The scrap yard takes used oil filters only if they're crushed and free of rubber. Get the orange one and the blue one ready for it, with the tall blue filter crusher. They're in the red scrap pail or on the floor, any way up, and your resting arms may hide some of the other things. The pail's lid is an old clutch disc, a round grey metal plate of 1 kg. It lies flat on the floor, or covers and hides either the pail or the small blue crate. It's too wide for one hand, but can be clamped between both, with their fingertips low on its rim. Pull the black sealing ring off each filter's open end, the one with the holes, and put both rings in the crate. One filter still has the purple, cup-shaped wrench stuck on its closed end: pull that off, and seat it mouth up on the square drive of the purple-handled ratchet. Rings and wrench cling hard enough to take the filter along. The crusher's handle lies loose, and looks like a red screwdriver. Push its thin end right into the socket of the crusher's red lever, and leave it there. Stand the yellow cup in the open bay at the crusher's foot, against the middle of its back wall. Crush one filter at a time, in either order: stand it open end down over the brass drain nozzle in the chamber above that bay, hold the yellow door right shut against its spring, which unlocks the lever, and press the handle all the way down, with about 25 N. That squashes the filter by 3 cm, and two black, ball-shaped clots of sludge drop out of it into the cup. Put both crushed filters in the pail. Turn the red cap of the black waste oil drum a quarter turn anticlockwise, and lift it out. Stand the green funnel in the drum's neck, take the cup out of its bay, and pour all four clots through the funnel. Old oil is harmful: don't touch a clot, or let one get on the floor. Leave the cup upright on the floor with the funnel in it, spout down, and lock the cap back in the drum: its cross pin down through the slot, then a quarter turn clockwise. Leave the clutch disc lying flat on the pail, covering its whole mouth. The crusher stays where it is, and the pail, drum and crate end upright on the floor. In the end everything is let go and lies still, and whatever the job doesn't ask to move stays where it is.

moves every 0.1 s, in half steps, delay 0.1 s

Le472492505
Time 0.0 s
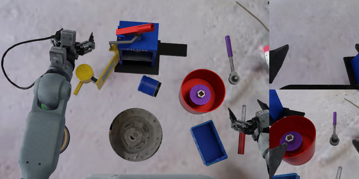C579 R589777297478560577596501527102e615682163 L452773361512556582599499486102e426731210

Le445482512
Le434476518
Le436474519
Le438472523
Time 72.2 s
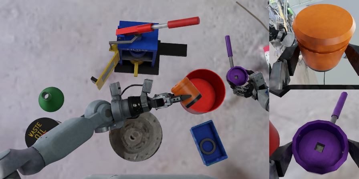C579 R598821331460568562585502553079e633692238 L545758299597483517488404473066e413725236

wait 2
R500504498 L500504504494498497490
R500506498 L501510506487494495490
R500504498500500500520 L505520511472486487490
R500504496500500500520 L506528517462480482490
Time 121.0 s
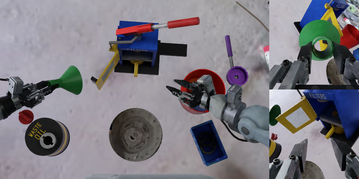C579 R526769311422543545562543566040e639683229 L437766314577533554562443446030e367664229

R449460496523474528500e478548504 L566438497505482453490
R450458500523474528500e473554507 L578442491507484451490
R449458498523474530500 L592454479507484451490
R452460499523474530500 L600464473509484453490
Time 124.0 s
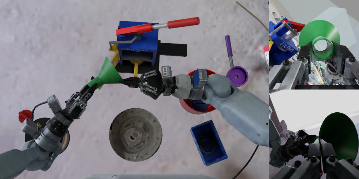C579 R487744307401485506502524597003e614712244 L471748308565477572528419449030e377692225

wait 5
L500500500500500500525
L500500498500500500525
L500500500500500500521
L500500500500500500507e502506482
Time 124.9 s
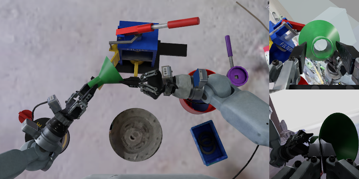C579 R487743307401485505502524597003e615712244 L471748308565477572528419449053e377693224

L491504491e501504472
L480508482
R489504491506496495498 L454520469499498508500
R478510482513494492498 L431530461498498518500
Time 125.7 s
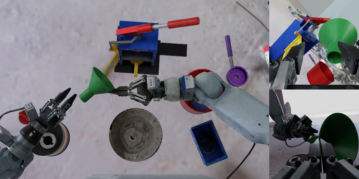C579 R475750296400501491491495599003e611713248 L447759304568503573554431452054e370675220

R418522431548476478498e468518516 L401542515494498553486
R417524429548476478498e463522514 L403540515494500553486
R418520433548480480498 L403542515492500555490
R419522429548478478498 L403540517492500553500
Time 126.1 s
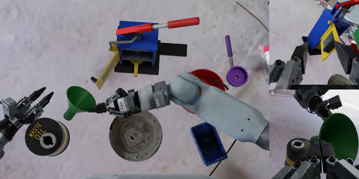C579 R460756284404522480474467591003e605716252 L428768306561530573576453456042e367662222

R417520427548476478498 L403540517494500553500
R415520427548476478498 L401542517494500555500
R417524425548478478498 L413534516493500547500
R419524423548476478498e417520532 L424528519495500541500
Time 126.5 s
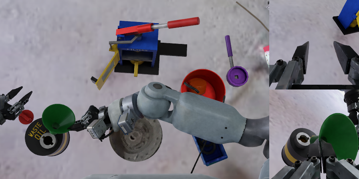C579 R442764269415549479450442564003e593719259 L405778309542557570590486458040e366651223

R445536442531482486498 L447518514497500528500
R468548467515492494498 L467508512500500518500
R495548493506498495498 L487504506499502510500
R499518492 L496500504
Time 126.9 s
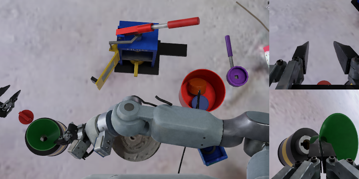C579 R434772261421558481441436550003e584722262 L397781311533564569591499458040e366649223

L498498504
hold
hold
hold
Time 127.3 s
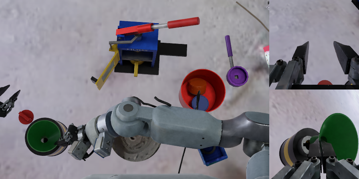C579 R434772261421558480441436550003e584722262 L397781311533564569591499458040e366649223

hold
hold
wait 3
R500508502502502498498
R500516502
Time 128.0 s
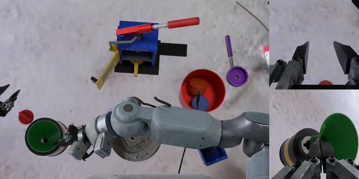C579 R434772261421558481441437550003e584722262 L397781311533564569591499458040e366649223

R502520498
R504522498502500498498
R508516503
R513510507
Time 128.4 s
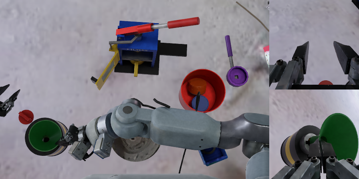C579 R434776261421559482441437550003e583722262 L397781311533564569591499458040e366649223

R506506503505500493498
R496502498510500485498
R489498493512498481498
R489496493512498481498
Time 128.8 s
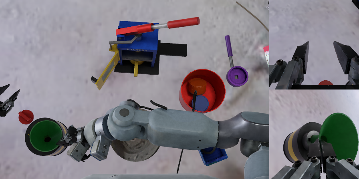C579 R434777261427567485435440547003e580722263 L397781311533564569591499458040e366649223

R489500493510498485498
R489502495509498487498
R489504495509498487498
R489504495509500489498
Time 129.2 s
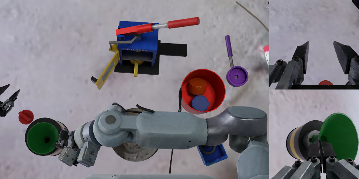C579 R432777260434574489430444544003e573722267 L397781311533564569591499458040e366649223

R494512497505500493498
R498518498
R500522500
R502522500
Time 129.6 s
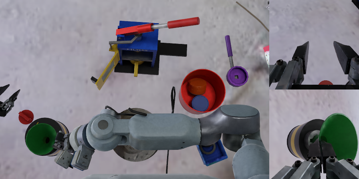C579 R431780259437577491427446542003e570722267 L397781311533564569591499458040e366649223

R502522500
R502522500
R502514500
R500506500
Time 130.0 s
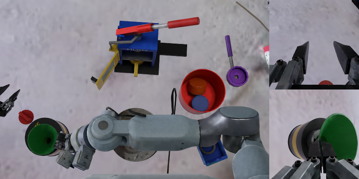C579 R431784259437577491427446542003e570723267 L397781311533564569591499458040e366649223

hold
hold
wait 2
R502500500500500500523 L500484504502496498500
R502498500500500500523 L501468508502494496500
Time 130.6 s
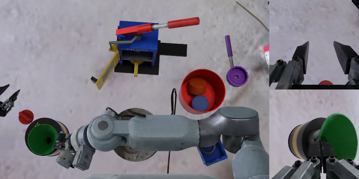C579 R431784259437577491427446542007e569723267 L396780312532564570591499459040e366647223

R502500500500500500518 L534450518499492494500
R500500500500500500506 L565438527499488492500
R508490501 L610450532501490492500
R516480502 L632474527499494494500
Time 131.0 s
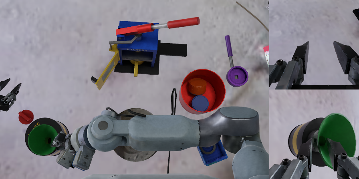C579 R431784259437577491427446542025e571722267 L403771315528564572594497466040e366643223

R544470517496506498540 L646486526497496492500
R568464529494512497540 L640486528497496494500
R588498548487526491540 L640486526499496494500
R597530557479538488540 L640486526499496494500
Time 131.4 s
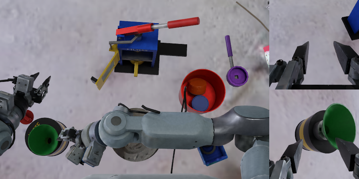C579 R444780265439579493430451552067e582721264 L432770321525566571596495471040e367658224

R611550554478542486535 L640488524498496496500
R614550545480538486521e572500442 L638486527498494498500
R614548533480534484508e566498440 L638486525498494496500
R618548529480536484500 L638488525496496496500
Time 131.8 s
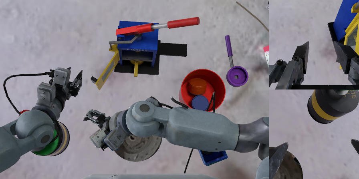C579 R468791275447585496444468576101e597719256 L458770325521568570597494476040e374682227

R619544523482534486500 L633494521496496498500
R625542518484530484500 L635496521496494498500
R624538510486528483500 L631514517492492501500
R625536506486528483500e552482442 L629526516490492501500
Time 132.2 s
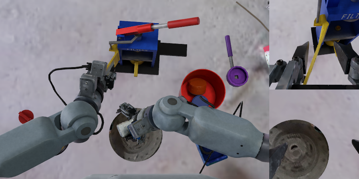C579 R494800279456590497460483590101e609716246 L484770329517572568598494482040e391707236

R627534500486528483500e549480438 L602564511488492503500e607574554
R629530498486528483500 L577592505489492505500e593554542
R616524493488524485500 L538618500489492507500
R602518494490520485500 L517628494489492507500
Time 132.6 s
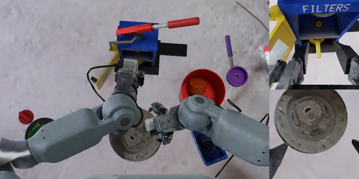C579 R520807278467594496477496597101e619710236 L501786330511577563599496488040e411722244

R568512494493512491500 L499620492489492507500
R542506497495508494500e507496475 L501604490491494505500
R518504496e499506476 L499568494494496505500
R504502498 L501544494494498503500
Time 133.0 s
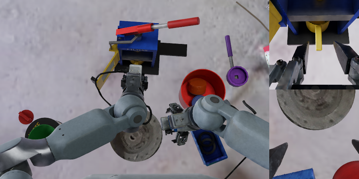C579 R531808278471596495483500599101e623707232 L501807329504581559600500493040e418726245

L504518500
L502506500
L504498502
L506498501
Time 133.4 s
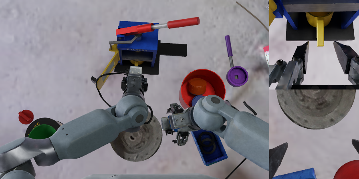C579 R530808278471596495484501599101e622708231 L501809329504582557600500493040e420726245

L504498502
L504498502
L504498502
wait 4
L501518512
L501536524
L493546529
L491548529
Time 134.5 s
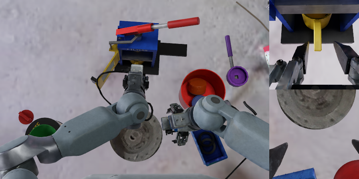C579 R530808278471596495484501599101e622708231 L502814333505582557600499493040e422727247

L494530517502500504460
L493512505502500504460
L498504498500500500472
L498502498500500500487
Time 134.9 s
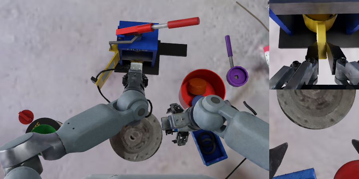C579 R530808278471596495484501599101e622708231 L502818335504581558600500493014e424727248

L498502498498500500487
L498502498498500500487
L498494498
L498486498
L499486488
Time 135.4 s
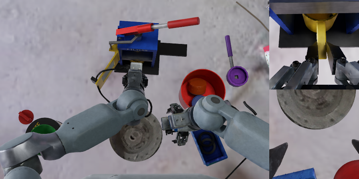C579 R530808278471596495484501599101e622708231 L501817334504582557600500493014e424727247

L499490476
L498494448
L496492428
L501492419
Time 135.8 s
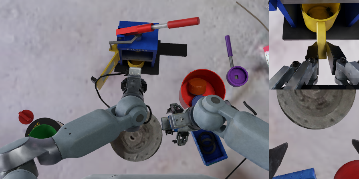C579 R530808278471596495484501599101e622708231 L500816326504582558600500493014e421727243

L501492423
L502492447
L502494466
L501494488
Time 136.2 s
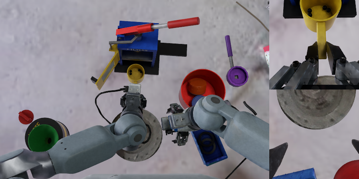C579 R530808278471596495484501599101e622708231 L500815315504582557600500493014e417727237

L500498496
hold
L500496502
L500496502
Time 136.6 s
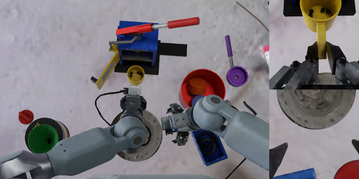C579 R530808278471596494484501599101e622708231 L500815313504582557600500493014e417727237

hold
hold
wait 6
L493494489497498494490
L485488478494496487490
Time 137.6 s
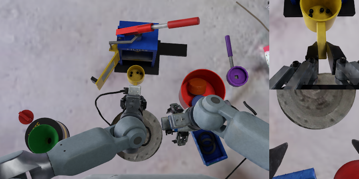C579 R530808278471596494484501599101e622708231 L499814313505582557600498493014e413725235

L470474449487492471490
L460462428481490460490
L449448421489490459490
L449440419498492462490
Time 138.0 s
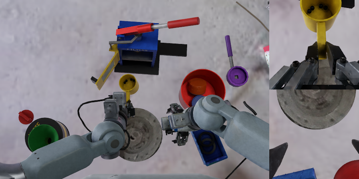C579 R530808278471596494484501599101e622708231 L491807301522583551596473501014e397715226

L448438411511498471490
L444434414524502481490
L448436411531502486490
L448436411533498488490
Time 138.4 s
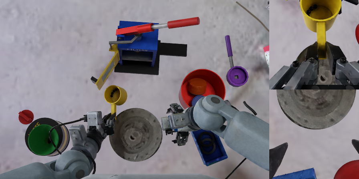C579 R530808278471596494484501599101e622708231 L480794288534571562591459497014e381697215

L447438419522480483490
L448442429509466477490
L462450452499460472490
L472460465489458471490e506476429
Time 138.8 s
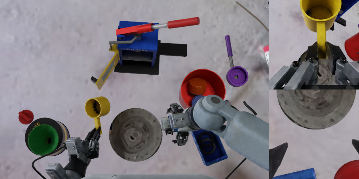C579 R530808278471596494484501599101e622708231 L467780274527555579583445510014e375684204

L476460481484458470490e518474391
L470462485482452466490
L458460487484450464490
L454456483486452461490
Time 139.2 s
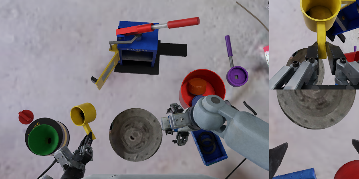C579 R530808278471596494484501599101e622708231 L462773271516560578558430542014e378677188

L439458477492458463490e512420428
L435458475500466464490e506408445
L434470471501474472490
L439476473502480480490
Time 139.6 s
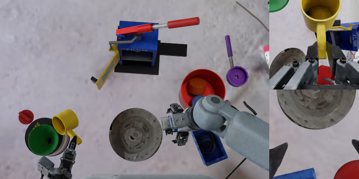C579 R530808278471596494484501599101e622708231 L451765267511559580527421555014e380664175

L458484481502488486490e530444446
L470492485501492492490e539462439
L477496493502494498490
L492498497
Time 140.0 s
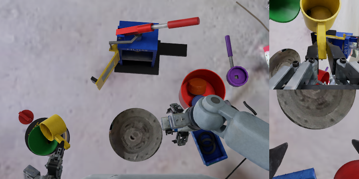C579 R530809278471596494484501599101e622708231 L444762263510557581515418556014e384653167

hold
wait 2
L498502498504500496490
L496502496507500491490
L489506491514498482490e525504471
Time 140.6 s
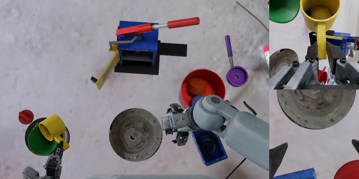C579 R530809278471596494484501599101e622708231 L444762263512554583512416553014e386654165

L489504489521500473490e530514466
L478512486523500475490
L477512489523498475490
L480516486521498475490
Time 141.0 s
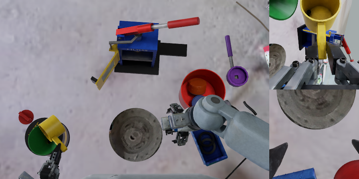C579 R530809278471596494484501599101e622708231 L442762261522536591494408538014e390658161

L483518488519500476490
L483516490516500480490
L485512492514498484490
L489506493514498484490
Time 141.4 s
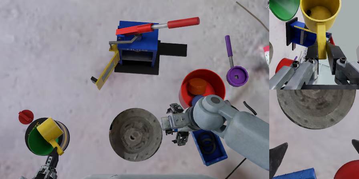C579 R530809278471596494484501599101e622708231 L440764259526522594482406527014e393666160

L489506493512498485490
L489504495511500487490
L491502495511500489490
L492500497511498489490
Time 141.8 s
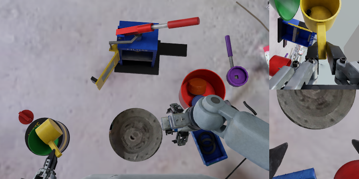C579 R530809278471596494484501599101e622708231 L438764258528510596472406518014e395673160

L491502495509498489490
L492500497509500489490
L492500497509500489490
L494500499505498493490
